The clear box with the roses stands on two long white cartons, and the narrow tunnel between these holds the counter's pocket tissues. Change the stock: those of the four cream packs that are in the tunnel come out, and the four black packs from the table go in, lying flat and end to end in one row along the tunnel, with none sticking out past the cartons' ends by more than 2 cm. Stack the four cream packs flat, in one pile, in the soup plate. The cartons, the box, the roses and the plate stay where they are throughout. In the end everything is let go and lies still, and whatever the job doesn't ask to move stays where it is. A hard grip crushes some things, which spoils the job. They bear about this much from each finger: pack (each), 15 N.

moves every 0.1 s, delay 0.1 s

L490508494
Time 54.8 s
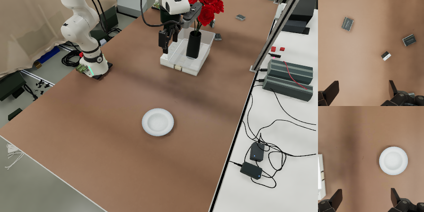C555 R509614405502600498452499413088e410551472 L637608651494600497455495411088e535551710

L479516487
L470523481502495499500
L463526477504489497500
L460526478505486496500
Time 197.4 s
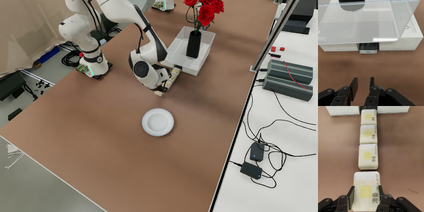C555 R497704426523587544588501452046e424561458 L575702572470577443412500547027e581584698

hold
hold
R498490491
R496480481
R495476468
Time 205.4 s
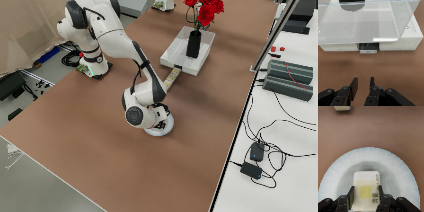C555 R494711372523587544588501453046e431586432 L575702572470577443412499547027e581584698

hold
hold
R499499502
R499499502
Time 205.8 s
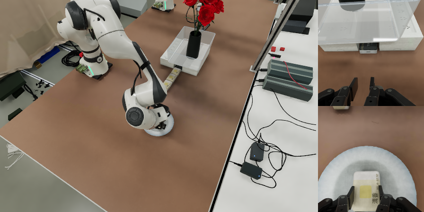C555 R494711372523587544588500453046e431586431 L575702572470577443412499547027e581584698

R499499502
R499499502
R499499502
R499499502
R499499502
R499499502
R499499502
R499499502
R499499502
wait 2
R499499500500500500521
R499499500500500500521
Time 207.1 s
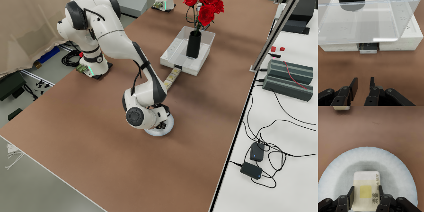C555 R494711372523587545588500453054e431586431 L575702572470577443412499547027e581584698

R499499500500500500518
R499499500500500500509
hold
hold
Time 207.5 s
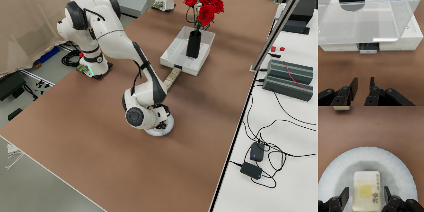C555 R494711372523586545588501453068e431586432 L575702572470577443412499547027e581584698

hold
R499484500
R498469500
R499453512
R499443524
R499455539
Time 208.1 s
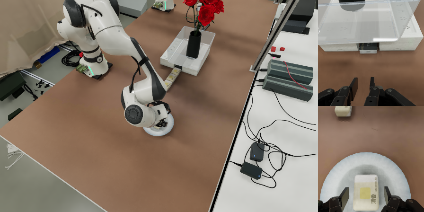C555 R496700374525586545589499453068e429580435 L575702572470577443412499547027e581584698

R499472550
R499488557499500503500
R497499543498501503500
R497504540497501503500
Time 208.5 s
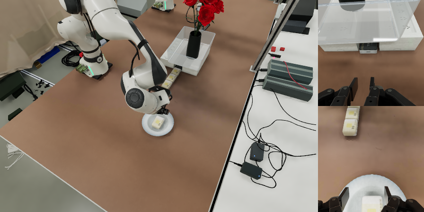C555 R497694387524585547589500455068e427573441 L575702572470577443412499547027e581584698

R498505540497502502500
R501504544497502502500
R501502535497503501500
R503501537497503501511
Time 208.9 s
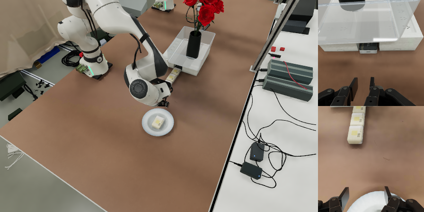C555 R498695398522585547590501456068e426568447 L575702572470577443412499547027e581584698

R504500539497503500511
R505501544497503500509
R503501534497503500500
R503501536497504500500
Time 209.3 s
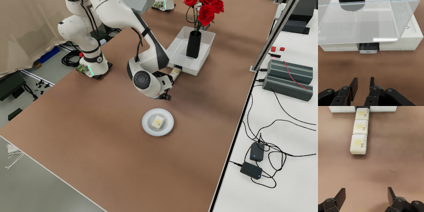C555 R500696410522585547590501456079e425564452 L575702572470577443412499547027e581584698

R504501537497504500500
R505502542497504500500
R503502533497503500500
R504504534497503500500
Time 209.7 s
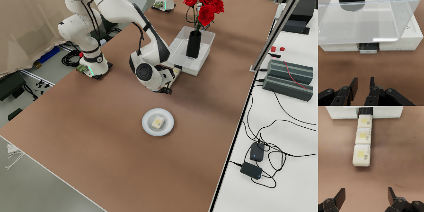C555 R501697421522585547590501456079e424562456 L575702572470577443412499547028e581584698

R505507535497503500500
R506509534497503500500
R507512534497503501500
R507513530497503501500
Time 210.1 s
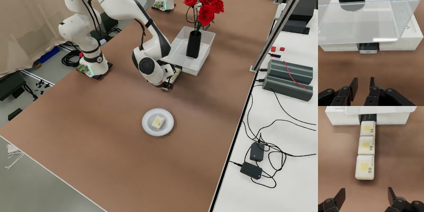C555 R504699432522585547590501456079e424560459 L575702572470577443412499547028e581584698

R506512524497503500500
R506512518497503500500
R505512513497503500500
R505511509497503500500
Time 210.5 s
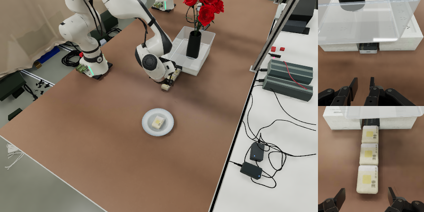C555 R505702440522585547590501456079e425560461 L575702572470577443412499547028e581584698

R505511507497503500500
R504510503497503500500
R503511502497503501500
R504512502497502501500
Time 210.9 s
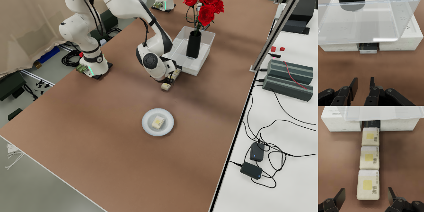C555 R506703442523585547589501455079e426561462 L575702572470577443412499547028e581584698

R504513502497502501500
R505513503497503500500
R505512502497503500500
R504510500497502500500
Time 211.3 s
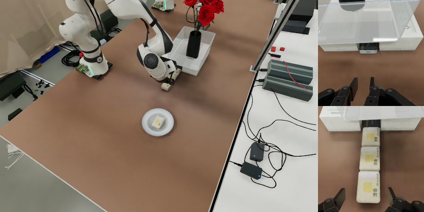C555 R507705444523586547589501455079e427561462 L575702572470577443412499547028e581584698

R503508499497502500500
R502507497497502500500
R502506497497502500500
R502506497497502500500
R502506497497502500500
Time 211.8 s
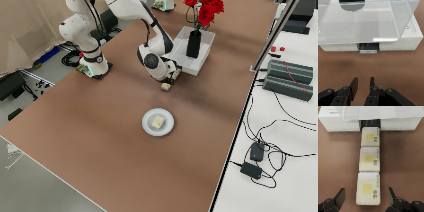C555 R507706444523586546589501454079e428561462 L575702572470577443412499547028e581584698

R501505498
R501504499
R500502499
hold
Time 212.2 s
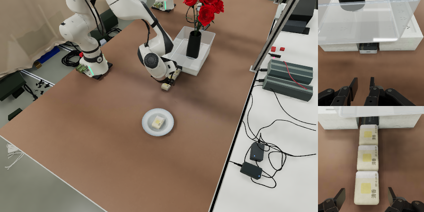C555 R508707444523587544589500453079e428562462 L575702572470577443412499547028e581584698

hold
hold
hold
R500504502
R501508504
